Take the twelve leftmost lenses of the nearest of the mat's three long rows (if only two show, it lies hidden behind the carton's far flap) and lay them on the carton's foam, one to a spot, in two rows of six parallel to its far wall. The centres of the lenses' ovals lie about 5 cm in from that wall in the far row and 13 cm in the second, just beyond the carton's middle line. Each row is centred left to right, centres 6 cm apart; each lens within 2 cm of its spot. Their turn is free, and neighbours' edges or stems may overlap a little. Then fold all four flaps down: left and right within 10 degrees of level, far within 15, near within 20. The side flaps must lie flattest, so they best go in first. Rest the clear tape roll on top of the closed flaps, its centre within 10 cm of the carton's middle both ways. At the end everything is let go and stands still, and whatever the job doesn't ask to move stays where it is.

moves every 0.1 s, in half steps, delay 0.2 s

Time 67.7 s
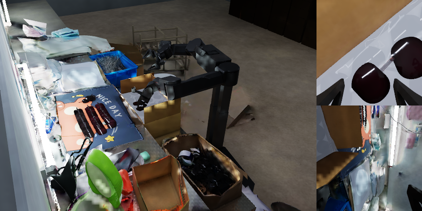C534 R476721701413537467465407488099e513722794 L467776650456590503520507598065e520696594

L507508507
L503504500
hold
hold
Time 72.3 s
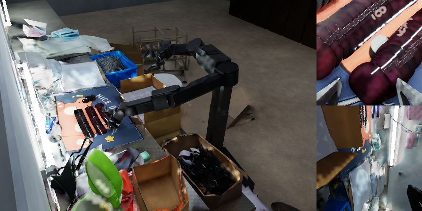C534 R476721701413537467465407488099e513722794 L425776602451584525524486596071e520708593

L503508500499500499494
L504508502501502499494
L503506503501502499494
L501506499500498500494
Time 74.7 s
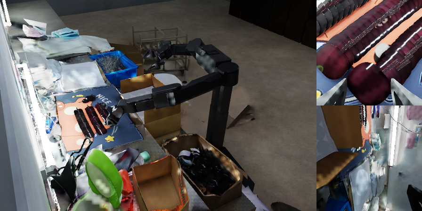C534 R476721701413537467465407488099e513722794 L423768599448582523524488596057e521704591

hold
L511476506500500500508
L523454514
L544410530
L558386545500506500500
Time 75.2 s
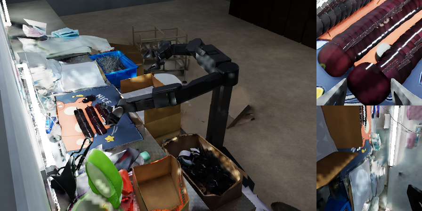C534 R476721701413537467465407488099e513722794 L425765599448583521522489597057e524699586

L583394581499510499500
L599418605496510496500
L620466628492514488500
L626496631486512488500
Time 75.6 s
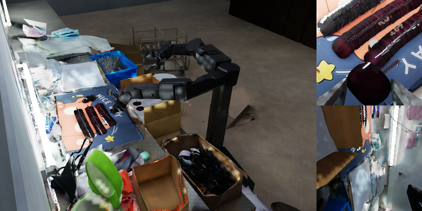C534 R476721701413537467465407488099e513722794 L438744605447583515518494598057e534684575

L632512632485510487500
L632518626486510485500
L613552614486512488500
L597588609488512490500
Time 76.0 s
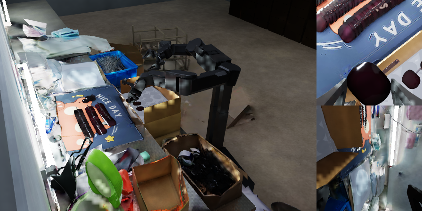C534 R476721701413537467465407488099e513722794 L463743627452588505517504599057e535677576

L571626571495510488500
L548652543499510487500
L528632513499502490500
L516600512499500493500
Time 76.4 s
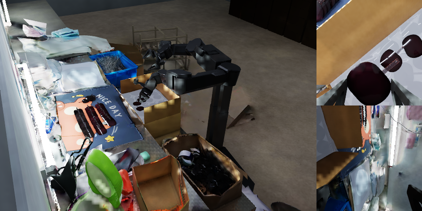C534 R476721701413537467465407488099e513722794 L473761637454589504521507598056e531682580

L502562511
L497544506
L497538506
L500536506
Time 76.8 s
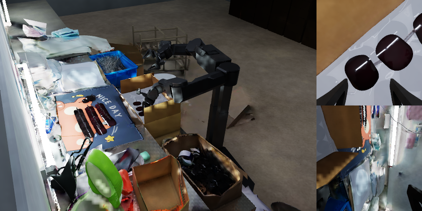C534 R476721701413537467465407488099e513722794 L475774638456590504521506598055e528692581

L500528506500500497509
L500518506499500499509
L496512504499500499505
L498514507
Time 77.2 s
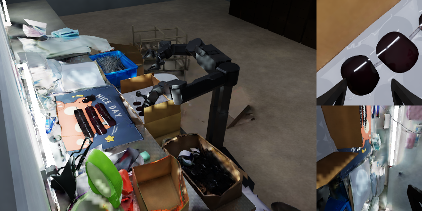C534 R476721701413537467465407488099e513722794 L475776638456590504521506598062e527695581

L498512504
L498512504
L500512506
L500508503
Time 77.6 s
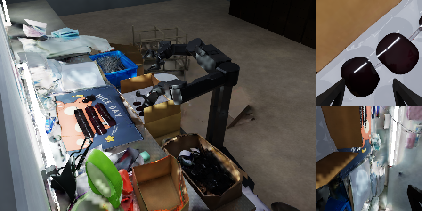C534 R476721701413537467465407488099e513722794 L475777639457590504522506597062e527695582

hold
hold
hold
L500476500
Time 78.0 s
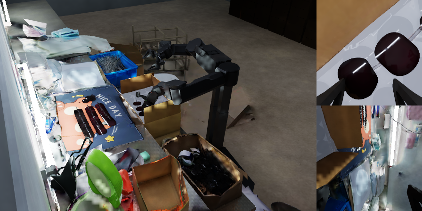C534 R476721701413537467465407488099e513722794 L475778639457590504521506597062e527694582

L499450499
L492398500
L489356500
L462338486507502510500
L445352464511502509500
